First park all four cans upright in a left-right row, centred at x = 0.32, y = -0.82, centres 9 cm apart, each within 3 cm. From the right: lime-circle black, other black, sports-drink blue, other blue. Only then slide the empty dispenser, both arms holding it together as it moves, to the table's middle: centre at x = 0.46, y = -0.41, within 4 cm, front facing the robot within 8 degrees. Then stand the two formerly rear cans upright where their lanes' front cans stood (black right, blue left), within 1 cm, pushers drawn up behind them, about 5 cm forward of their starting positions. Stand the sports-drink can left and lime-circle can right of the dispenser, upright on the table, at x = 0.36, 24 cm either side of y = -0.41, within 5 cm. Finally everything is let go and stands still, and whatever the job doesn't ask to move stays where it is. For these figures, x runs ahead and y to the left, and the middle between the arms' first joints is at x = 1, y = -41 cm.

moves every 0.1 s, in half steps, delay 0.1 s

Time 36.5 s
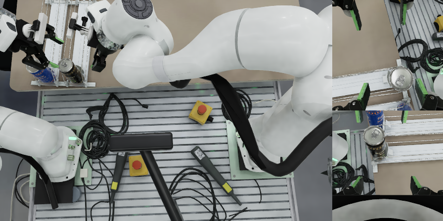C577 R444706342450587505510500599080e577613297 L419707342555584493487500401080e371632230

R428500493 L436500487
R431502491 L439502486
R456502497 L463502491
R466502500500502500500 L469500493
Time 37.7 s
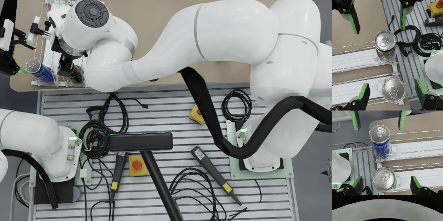C577 R421706339449586506513500599080e562620305 L398707338555584493487500401080e375634226

R484502498 L486500497
R485502499 L486500497
R491502501 L492500499
R497504501 L496502499
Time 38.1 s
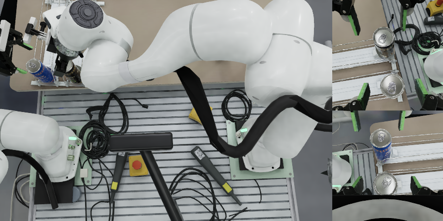C577 R419706338449586506513500599080e560621305 L396707338555584493487500401080e375634226

hold
hold
hold
hold
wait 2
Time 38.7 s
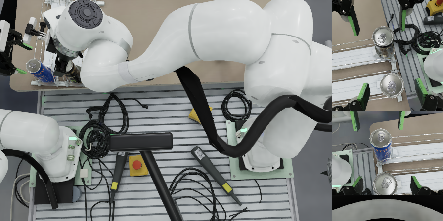C577 R419707339449586506513500599080e560622305 L396707338555584493487500401080e375634226

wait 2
R499518497 L499520502
R500536496 L499540502
R500548496 L499552504
R500540500 L501544503
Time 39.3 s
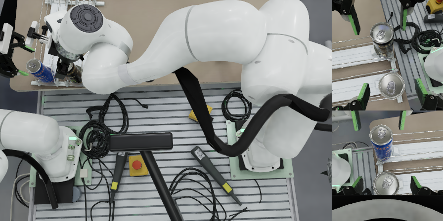C577 R419713338450586506513500599080e558623306 L396714338555583492487500401080e375633227

R500528500 L499534502
R500520500 L499526502
R501518498 L499520502
R502516501 L499516502
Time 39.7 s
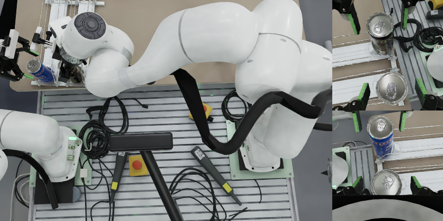C577 R419718338450586506513500599080e557624307 L396720338555583493487500401080e375631229

R502514501 L499516502
R500514500 L499516502
R500514500 L501516503
R500514500 L501516503
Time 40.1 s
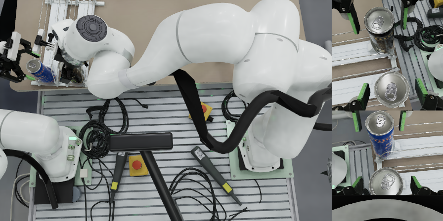C577 R419721338450586506513500599080e556625307 L396723338555583493487500401080e375630230

R502508501 L499512502
L499504502
hold
hold
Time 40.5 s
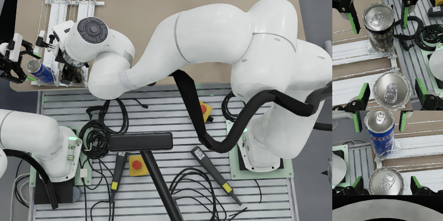C577 R419722338449586506513500599080e555625308 L396724338555583493487500401080e375630231

hold
R502500501501502503460 L501500503502500501460
R502500501501502503460 L501500503502500501460
R501500498500500500460 L502500501500500500460
R500498500498500499460 L500500500500500500460
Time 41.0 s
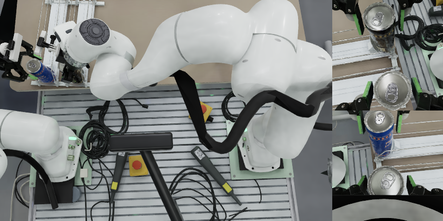C577 R419722338449586507514500599059e555625307 L396724338554584493487500401059e375630231

R498496499500500500460 L500500500500500500460
R500500500500500500460 L500498500500500500460
R498476499500500500460 L500478500500500500460
R499452502500500500460 L500458500500500500460
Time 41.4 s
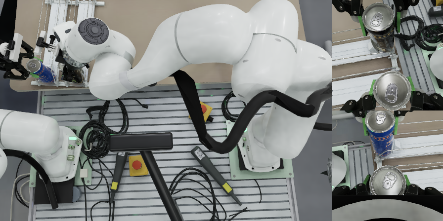C577 R419721338449586507514500599054e556624307 L396724338554584493487500401052e375631230

R500414500 L500422500
R503396499 L502402501
R507392498 L506392500
R513400500 L508394501
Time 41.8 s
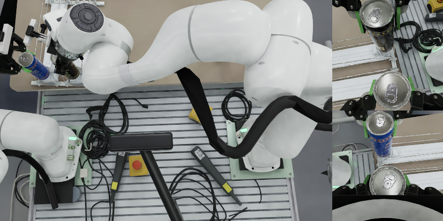C577 R419701338449586507514500599054e562620304 L396706338554584493487501401052e375634226

R537438505 L531424503
R557470506 L549452505
R572498507 L567484510
R571500505 L566494512
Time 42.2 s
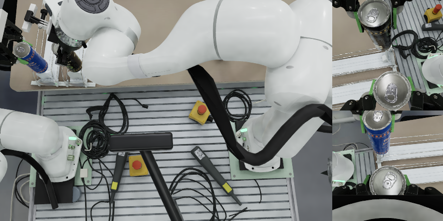C577 R429693340450586507514500599054e571615300 L404695339554584493486500401052e374634226

R568500506 L566498512
R568500512 L566498512
R568502519 L568496512
R565504520499496502490 L568498512
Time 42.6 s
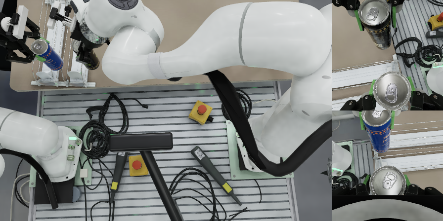C577 R443693342450586507514500599054e581612294 L418695341554584493487500401052e372633228

R564506524 L568498512
R563504525499496502490 L566498512
R562504527 L566498512
R563504525500496500490 L566498512
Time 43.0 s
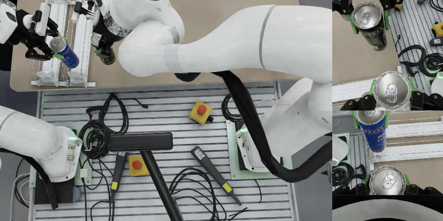C577 R457695348449586506511500599054e589610290 L431695343554584493487500401052e371631232

R563506525500494500490 L567498514
R563504525 L567498516
R563504525499496502490 L566500518
R561504525 L565502520
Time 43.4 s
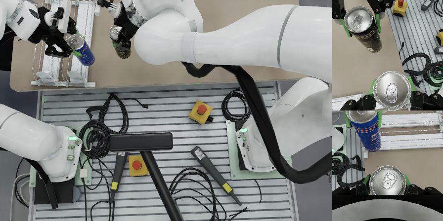C577 R470697354449586505508499600054e595609287 L444696346554584493487500401052e371626238

R561504525497496501490 L564502522500496500490
R562506527498494499490 L564502524500492500490
R563504525 L563504525500492500490
R561504525499496502490 L562506527499494497490e514474550
